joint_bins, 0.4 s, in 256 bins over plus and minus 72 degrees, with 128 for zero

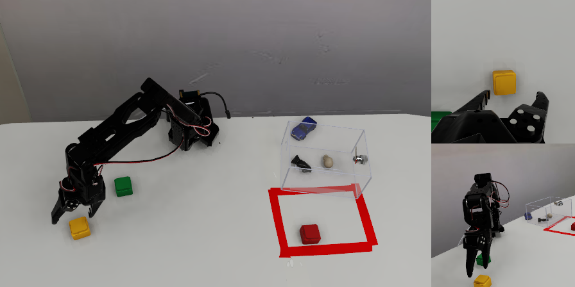R joints 58 33 -22 70 -20, 148 -241 49, 9 -15 -98, 15 -97 16, 53. Camera 528 -120 730, -58 18 -79, 22 97 6

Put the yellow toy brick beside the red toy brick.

127 141 127 115 127 113
